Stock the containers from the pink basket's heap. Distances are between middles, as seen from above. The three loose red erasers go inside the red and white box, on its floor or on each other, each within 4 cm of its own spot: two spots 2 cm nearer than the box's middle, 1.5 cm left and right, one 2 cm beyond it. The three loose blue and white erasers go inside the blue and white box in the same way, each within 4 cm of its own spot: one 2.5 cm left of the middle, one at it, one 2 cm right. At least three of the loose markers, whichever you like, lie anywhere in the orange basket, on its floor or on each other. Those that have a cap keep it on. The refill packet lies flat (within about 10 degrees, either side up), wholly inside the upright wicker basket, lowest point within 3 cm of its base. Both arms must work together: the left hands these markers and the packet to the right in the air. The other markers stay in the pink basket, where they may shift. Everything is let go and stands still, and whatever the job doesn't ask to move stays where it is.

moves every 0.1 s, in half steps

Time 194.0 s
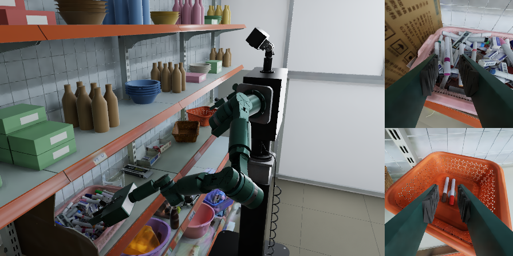C520 R535658813428558539548501588028e604653728 L411659459417555505507500600029e524592412

L502518499
L501518497
L501518497
L502514499
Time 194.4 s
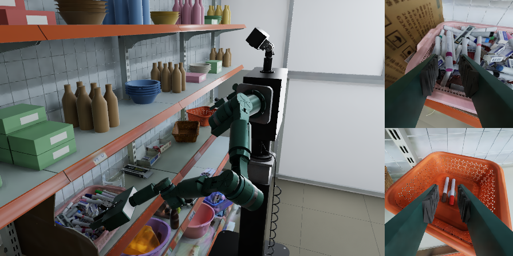C520 R535658813428558539548501588028e604653728 L411663458417556504505500600029e524595413

L498510501
L496512500
L496512500
L498510501
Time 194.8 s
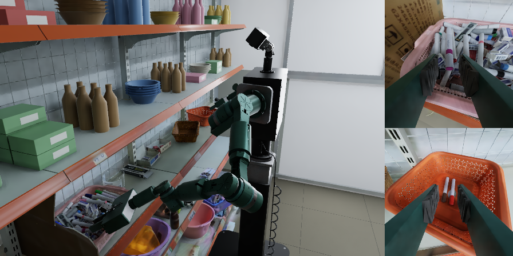C520 R535658813428558539548501588028e604653728 L411665458417556504505500600029e524597413

L498508501500498500500
L497508499
L497508499
L497508499
